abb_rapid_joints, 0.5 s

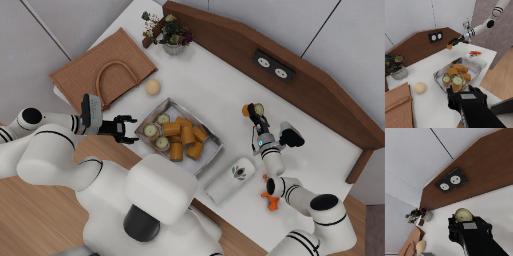R joints 66 90 -16 70 -58 -39 35, 484 -40 129, 65 57 -50, 17 -75 -64, 51. L joints 46 -72 102 112 -117 -41 95, 166 260 159, 52 -51 -68, -71 -71 -1, 61. Camera 76 -66 1118, 22 17 -96, 59 -81 -1
T_ROB_R: MoveAbsJ [66.0,89.9,-16.5,69.8,-57.9,-38.9,34.7], vmax, fine, tool0;
T_ROB_R: g_MoveTo 51.3;
T_ROB_L: MoveAbsJ [45.6,-71.8,102.3,111.8,-117.4,-41.1,95.2], vmax, fine, tool0;
T_ROB_L: g_MoveTo 60.9;

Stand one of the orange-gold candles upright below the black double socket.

T_ROB_R: MoveAbsJ [78.6,98.9,-24.5,57.7,-33.6,-28.9,14.4], vmax, fine, tool0;
T_ROB_R: g_MoveTo 36.9;
T_ROB_L: g_MoveTo 62.0;
